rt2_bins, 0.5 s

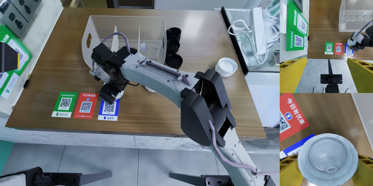R 350 117 24, 13 25 -96, 86 -50 -1, 80. L 273 352 301, 46 -1 -89, -1 -100 0, 94. Camera 59 4 557, 47 1 -88, 1 -100 0

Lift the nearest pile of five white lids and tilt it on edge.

0 122 125 168 141 154 111 54 128 99 121 118 114 106 0
